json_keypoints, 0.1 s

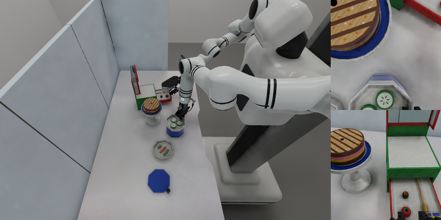R 346 -248 93, 63 14 -76, 23 -97 1, 28. L 288 -56 80, 0 0 -100, -72 -70 0, 13. Camera 375 431 730, 0 -64 -77, -100 -1 0
{"right": {"points": [270.7, -265.4, 184.2, 340.6, -224.9, 92.3, 351.6, -271.8, 92.7]}, "left": {"points": [287.9, -55.5, 200.0, 276.0, -67.2, 80.0, 299.6, -44.1, 80.0]}}

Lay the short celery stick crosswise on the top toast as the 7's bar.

{"right": {"points": [270.7, -265.3, 184.3, 340.6, -224.8, 92.3, 351.7, -272.1, 92.8]}, "left": {"points": [289.1, -53.2, 222.7, 277.9, -64.7, 102.7, 300.7, -42.3, 102.7]}}
